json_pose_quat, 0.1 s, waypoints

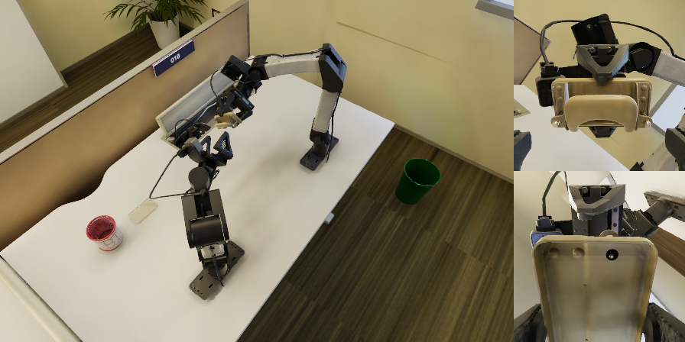R 230 -38 276, -27 95 -18, -56 -31 -77, 52. L 213 43 263, 38 -89 27, -78 -15 60, 81. Camera -343 553 1095, 36 -47 -81, -79 -61 0
{"right": {"position": [0.230, -0.038, 0.276], "rotation": [0.569, -0.753, 0.153, 0.293], "gripper": 0.052}, "left": {"position": [0.213, 0.043, 0.263], "rotation": [0.635, 0.586, -0.148, 0.481], "gripper": 0.081}}

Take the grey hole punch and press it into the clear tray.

{"right": {"rotation": [0.568, -0.752, 0.156, 0.294], "gripper": 0.040}, "left": {"position": [0.223, 0.020, 0.273], "rotation": [0.639, 0.581, -0.145, 0.482]}}
